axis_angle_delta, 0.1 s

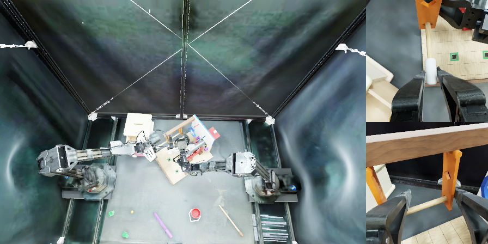R 256 25 143, 96 26 -14, 26 -97 0, 62. L 176 142 121, 33 -48 -82, -81 -58 1, 14. Camera -209 9 1248, 44 -1 -90, 2 -100 2

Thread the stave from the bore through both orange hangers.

right position: 0.0 0.0 0.0; rotation: 0.91 -0.09 0.39 0.1; gripper: 6.3
left position: -0.1 -0.1 -0.2; rotation: 0.91 -0.19 -0.36 0.3; gripper: 1.0
